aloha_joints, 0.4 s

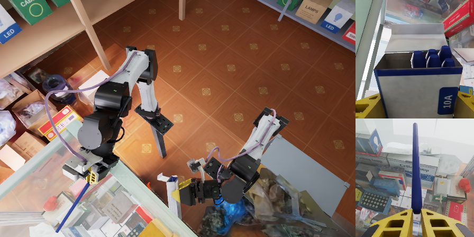R joints 29 83 104 -57 13 9, 352 -75 372, 80 20 -57, 24 -97 0, 7. L joints 4 29 35 -23 49 82, 209 121 265, 69 -70 -19, -37 -11 -92, 58. Camera 255 164 983, -30 -27 -91, -66 75 0
[0.072, 0.501, 0.617, -0.404, 0.852, 1.439, 0.61, 0.507, 1.443, 1.817, -0.997, 0.219, 0.152, 0.08]

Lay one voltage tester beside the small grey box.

[0.072, 0.501, 0.617, -0.404, 0.852, 1.439, 0.58, 0.505, 1.443, 1.815, -0.993, 0.215, 0.144, 0.21]
